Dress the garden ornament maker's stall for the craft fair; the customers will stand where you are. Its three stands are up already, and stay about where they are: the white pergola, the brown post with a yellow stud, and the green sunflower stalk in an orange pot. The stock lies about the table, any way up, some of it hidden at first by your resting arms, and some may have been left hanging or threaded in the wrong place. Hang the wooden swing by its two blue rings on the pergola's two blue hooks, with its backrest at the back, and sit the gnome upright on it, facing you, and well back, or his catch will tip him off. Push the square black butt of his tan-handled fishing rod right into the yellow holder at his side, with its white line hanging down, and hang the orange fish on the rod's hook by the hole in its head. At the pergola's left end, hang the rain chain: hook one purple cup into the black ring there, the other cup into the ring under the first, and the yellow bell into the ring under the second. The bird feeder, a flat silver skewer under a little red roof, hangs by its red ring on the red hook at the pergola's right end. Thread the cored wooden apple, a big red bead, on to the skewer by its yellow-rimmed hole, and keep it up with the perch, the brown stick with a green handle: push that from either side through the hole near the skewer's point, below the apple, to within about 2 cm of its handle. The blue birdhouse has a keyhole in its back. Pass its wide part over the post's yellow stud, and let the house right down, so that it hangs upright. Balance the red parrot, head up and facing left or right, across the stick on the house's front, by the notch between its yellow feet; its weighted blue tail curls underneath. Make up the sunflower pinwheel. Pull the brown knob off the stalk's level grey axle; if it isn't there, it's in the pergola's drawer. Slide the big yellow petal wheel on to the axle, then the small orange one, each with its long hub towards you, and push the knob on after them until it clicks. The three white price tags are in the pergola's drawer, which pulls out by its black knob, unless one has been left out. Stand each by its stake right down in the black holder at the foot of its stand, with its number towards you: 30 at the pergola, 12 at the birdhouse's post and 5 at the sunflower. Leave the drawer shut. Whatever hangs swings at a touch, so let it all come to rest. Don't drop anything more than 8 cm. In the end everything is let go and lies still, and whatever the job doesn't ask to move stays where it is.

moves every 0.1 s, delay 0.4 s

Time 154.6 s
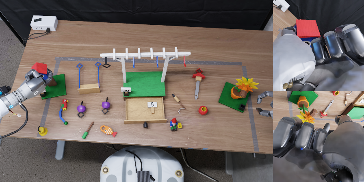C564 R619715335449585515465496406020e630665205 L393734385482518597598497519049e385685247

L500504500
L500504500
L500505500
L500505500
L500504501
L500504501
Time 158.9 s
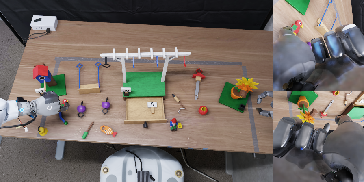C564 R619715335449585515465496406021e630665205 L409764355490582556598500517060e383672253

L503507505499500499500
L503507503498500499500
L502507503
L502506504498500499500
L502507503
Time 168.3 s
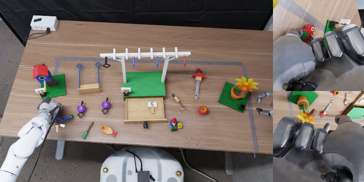C564 R619715335449585515465496406021e630665205 L399778351453587511518497598021e393698229

L500503500
L500502500
L500503500
L500503500
L500503500
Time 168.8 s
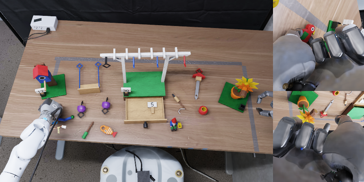C564 R619715335449585515465496406021e630665205 L399781351453587511517496599021e394699228

L500503500
L500504499
L500504498
L500503498
L500502498
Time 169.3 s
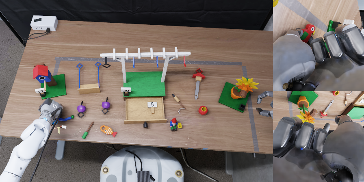C564 R619715335449585515465496406021e630665205 L399781352453587512517496599021e395700229

L500502498
L500502498
L500502499
L500502499
L500500500
hold
L500499500
hold
L500499500500500500522
L500499500500500500522
L500499500500500500517
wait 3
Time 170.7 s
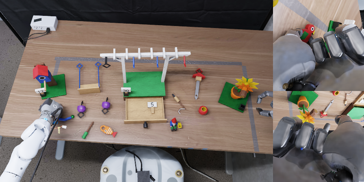C564 R619715335449585515465496406021e630665205 L399782352453587512516496599028e395700229

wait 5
L496479503
L491458506
L489458508500501496500
L491471505499501490500
L492486501497500486500
L491491501497500485500
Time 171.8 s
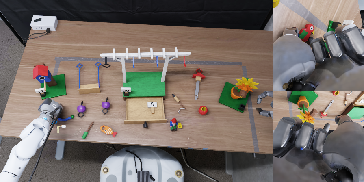C564 R619715335449585515465496406021e630665205 L398775352454588511516497599038e393698229

L491494502497500484500
L491494503497500484500
L491494503497500484500
L492494503497500484500
L493496502497500483500
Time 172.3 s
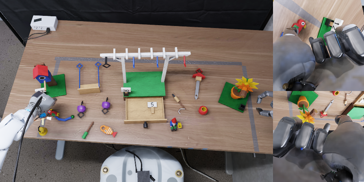C564 R619715335449585515465496406021e630665205 L398767352478597506518498598038e389692233

L494497502497500483500
L494503502498500489500
L495507503499500495500
L500508502
L500507502499500498500
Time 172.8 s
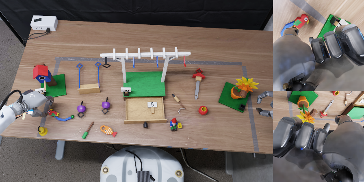C564 R619715335449585515465496406021e630665205 L397765352506600500519499598038e387689240

L501507501499500497500
L500508501499500497500
L500506502
L500503502
hold
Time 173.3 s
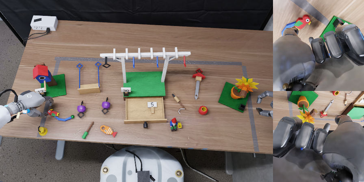C564 R619715335449585515465496406021e630665205 L397768352514599497520500598038e387689247

hold
hold
L501503500500500499500
L501506500
L501509500500500498500
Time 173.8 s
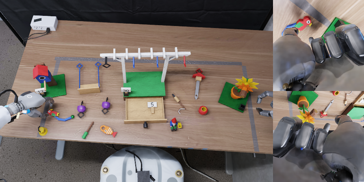C564 R619715335449585515465496406021e630665205 L397770353516599496520501598038e388690249

L501508500
L501508500
L501507501
L502508501500500499500
L501505500
L501505500
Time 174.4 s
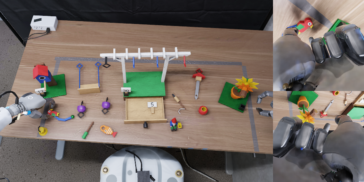C564 R619715335449585515465496406021e630665205 L397773352518598496520500598038e388692251

L501506500
L502508500
L501508500
L501508500
L501508500
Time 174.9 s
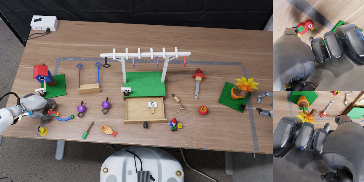C564 R619715335449585515465496406021e630665205 L398776353519598496520500598038e389693252

L502508500
L501505500
L501504501
L500504501
L501504500
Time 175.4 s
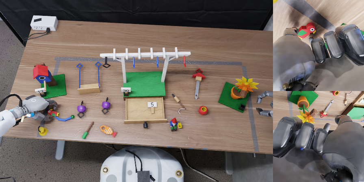C564 R619715335449585515465496406021e630665205 L398780352519598496520500598038e390694252

L500504500
L500505500
L500505500
L501503500
L500502500
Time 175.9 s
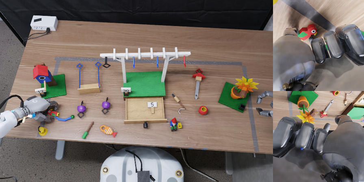C564 R619715335449585515465496406021e630665205 L399782352519598496520500598038e391695253

L500500500
hold
hold
hold
L500500500500500500461
L500500500500500500461
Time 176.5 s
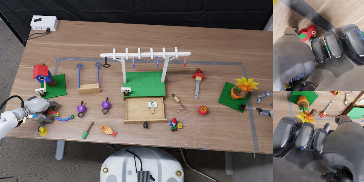C564 R619715335449585515465496406021e630665205 L399782352519598496520500598038e391696253

L500500500500500500480
L500500500500500500480
L500500500500500500480
hold
hold
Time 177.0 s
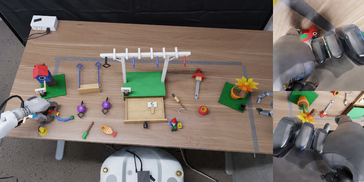C564 R619715335449585515465496406021e630665205 L399782352519598496520500598022e390695252

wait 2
L499479500501501501490
L499457500
L497460502507505507490
L496478500511509513490
L501489497511510513490
L501487500511509513490
L501486502512509513490
L502486502512510512490
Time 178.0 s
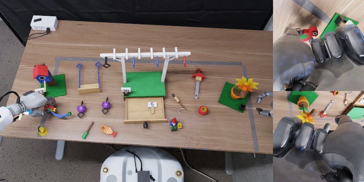C564 R619715335449585515465496406021e630665205 L398770354513599502525494597022e388691248

L502487501512510512490
L501487502512509513490
L502487502511509512490
L502487502511510512490
L501486503512510512490
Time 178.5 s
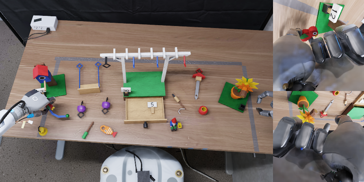C564 R619715335449585515465496406021e630665205 L398763355490596526545481587022e387688237

L502487502512509512490
L502488501512509512490
L502488501511509512490
L502488502511509513490
L502487502512510513490
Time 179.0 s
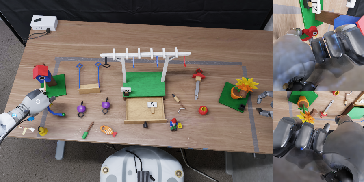C564 R619715335449585515465496406021e630665205 L398756357476584549564476573022e387687230

L502488502512510512490
L501489502511509512490
L501489502511509512490
L502488502511510512490
L501489502511510512490
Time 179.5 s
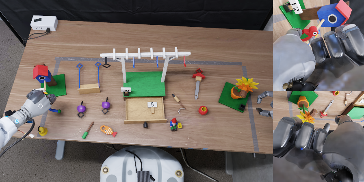C564 R619715335449585515465496406021e630665205 L398750359469564570580478555022e388686224

L500490502511509513490
L499491502511509513490
L500490502512509512490
L499490503512509512490
L499489504512509512490
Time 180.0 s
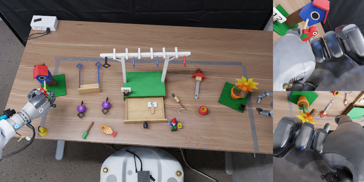C564 R619715335449585515465496406021e630665205 L398743361471543585591486538022e388686222

L499493503507505507490e497498505
L499498501e497495503
hold
L500503499
hold
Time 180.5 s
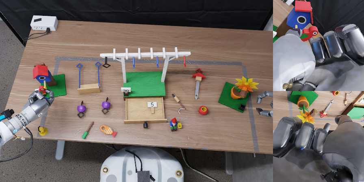C564 R619715335449585515465496406021e630665205 L398737362479517596598499522022e389688222

hold
hold
hold
L499500503
L498500506500500499490
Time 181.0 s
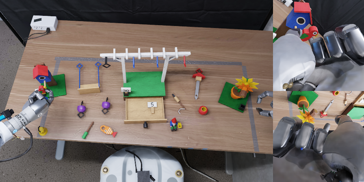C564 R619715335449585515465496406021e630665205 L398738362479517596598500521022e389687223

L498499508
L499499508500500498490
L499499508
L498500508500501498490e496496511
L498499509e495495512
L498500508
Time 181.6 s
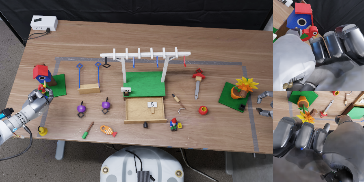C564 R619715335449585515465496406021e630665205 L398738364479518596598499522022e388687225

L499500508500500499490
L499499508
L499499508500501498490
L499500508
L498501509e497496511
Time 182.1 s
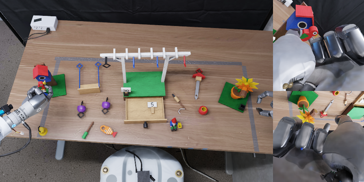C564 R619715335449585515465496406021e630665205 L397738368480518596598496521022e387686230

L499502508e497495511
L499503505
L500504502
L500502502
L501503501
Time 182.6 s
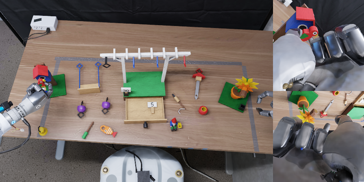C564 R619715335449585515465496406021e630665205 L396738371481519596598494521022e387687234

L501503501
L500503501
L500503501e498497504
L500504500e498496504
L500505499
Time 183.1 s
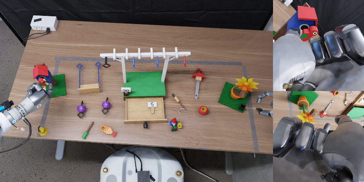C564 R619715335449585515465496406021e630665205 L396740372481519596598494521022e386687236

L500507499
L500505500
L500500500
L500500500
hold
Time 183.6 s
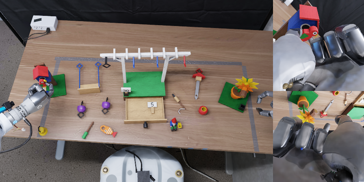C564 R619715335449585515465496406021e630665205 L396742373481519596598494521022e386686237

hold
hold
L501501500500500500526
L500501500500500500526
L500501500500500500520
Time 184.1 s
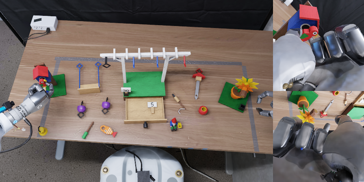C564 R619715335449585515465496406021e630665205 L396742373481519596598494521022e386686237

hold
hold
hold
hold
hold
hold
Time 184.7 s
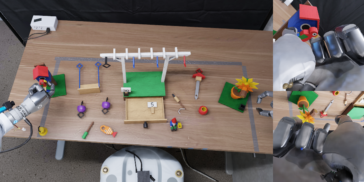C564 R619715335449585515465496406021e630665205 L396742373481519596598494521043e386686237

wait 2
L504497486
L508494471
L510495461
L505500473
L515503483497497496500
L528503488496495493500
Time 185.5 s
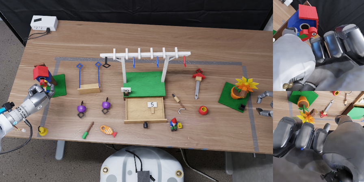C564 R619715335449585515465496406021e630665205 L397740370481518596598494521043e386685235

L526503490497497494500
L526506493495496492500
L530506496493492489500e500493494
L529504496494495492500e499494496
L531506496494496492500
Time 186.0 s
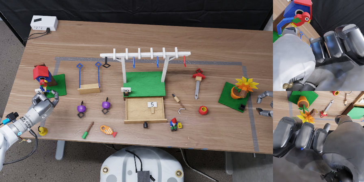C564 R619715335449585515465496406021e630665205 L404740360478522595596490525043e386682224

L533506498494493490500
L534505497495495491500
L535506496494495491500
L535506498493493489500
L534504498495495490500
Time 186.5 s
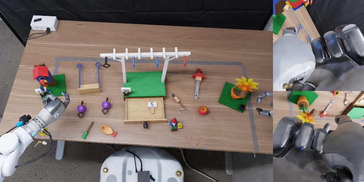C564 R619715335449585515465496406021e630665205 L417743358470537588589478539043e387681221

L534504498495495491500
L536506498494493490500
L535503498495495491500
L535503498493500492500
L537504499492504494500
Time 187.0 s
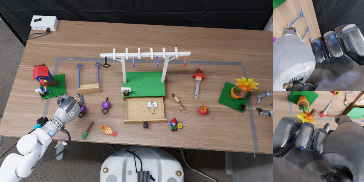C564 R619715335449585515465496406021e630665205 L431746357468550581581470550043e387683221

L540504500492506495500
L526501500495504497500
L525501500495504497500
L531504499492505496500
L539505499491506495500
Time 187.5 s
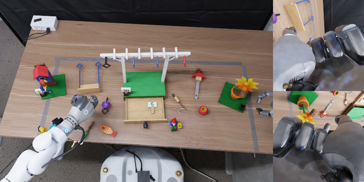C564 R619715335449585515465496406021e630665205 L449750354474566571575467557043e388686227

L525500501495504497500
L526501501495504497500
L531504500493505496500
L538504500492506495500
L524501502495503497500
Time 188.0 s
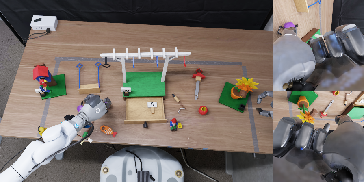C564 R619715335449585515465496406021e630665205 L462752353483575564577469556043e387688236

L524501502495504498500
L531504500493506498500
L536504501493508498500
L536502503495510501500
L537503503497513505500
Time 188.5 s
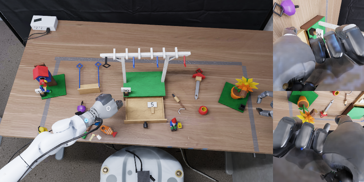C564 R619715335449585515465496406021e630665205 L474755352491583556579471555043e389692244

L530500503498511504500
L531500503498511504500
L533503502497513506500
L531502501497512504500
L531500503498511504500
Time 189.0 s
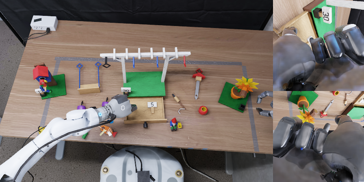C564 R619715335449585515465496406021e630665205 L491758350497588547587479544043e395700258

L533503502497513505500
L531502501497511504500
L528501503497511505500
L526503502497512505500
L524501502497511504500
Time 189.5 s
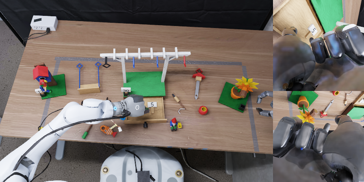C564 R619715335449585515465496406021e630665205 L505761349498591542596489526043e404705273

L516504504499507503500
L511507505500504502500
L508509502
L507508501499502500500
L506507501
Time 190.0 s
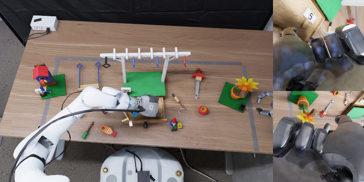C564 R619715335449585515465496406021e630665205 L518763349499593538600498507043e417706289

L505506502499501501500
L505505501
L505505501500502501500
L503505501e501496506
L502502500
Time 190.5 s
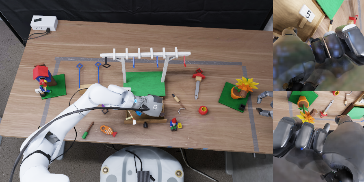C564 R619715335449585515465496406021e630665205 L521767350499593537600499504043e421706292

hold
L498501501
L498501501
L498501500
hold
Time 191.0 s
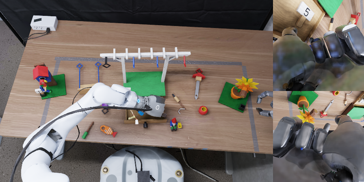C564 R619715335449585515465496406021e630665205 L523769350499593537600500502043e422706294

hold
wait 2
L500503501499500500477
L500505502499500500477
L500507503499500501490
L501507503498500501500
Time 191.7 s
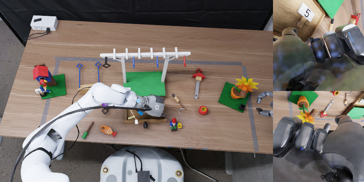C564 R619715335449585515465496406021e630665205 L523769350499593537600500503043e422705295

L501507503
L500506504
L500506503499501500500
L501506503
L500507504
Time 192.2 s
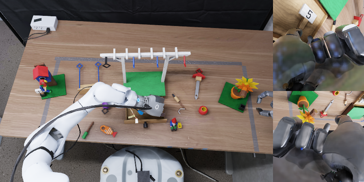C564 R619715335449585515465496406021e630665205 L523772351498594535600501503021e423705295

L501507503
L501507503
L501506503
L501507503
L501507504
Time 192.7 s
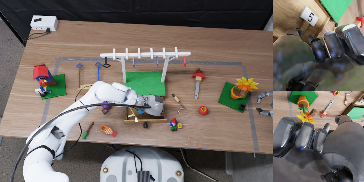C564 R619715335449585515465496406021e630665205 L522776353498594534600502502021e425705296

L501505502
L501503502
L501503502
L501503502
L501503502
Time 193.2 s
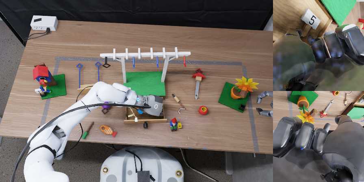C564 R619715335449585515465496406021e630665205 L522779354498594534600501502021e426705297

L502503502
L501504502
L501502501
hold
hold
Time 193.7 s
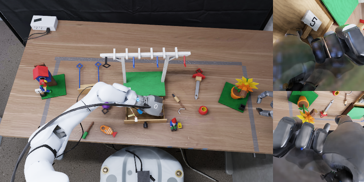C564 R619715335449585515465496406021e630665205 L522781355498594534600501502021e426705297

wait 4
L500500500
hold
hold
hold
L500500500500500500479
L500500500500500500479
L500500500500500500492
L500500500500500500492
L500500500500500500492
